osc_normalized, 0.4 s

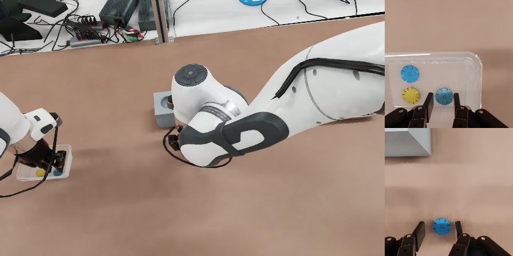R 451 -54 20, 0 3 -100, 2 -100 -3, 49. L 445 372 28, 0 0 -100, -9 -100 0, 33. Camera 57 -42 799, 52 -2 -85, -11 -99 -4

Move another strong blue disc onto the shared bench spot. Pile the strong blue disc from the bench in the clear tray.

[0.143, -0.438, 0.197, 0.000, 0.000, 0.000, -0.13, 0.011, -0.331, 0.289, 0.000, 0.000, 0.000, 0.24]
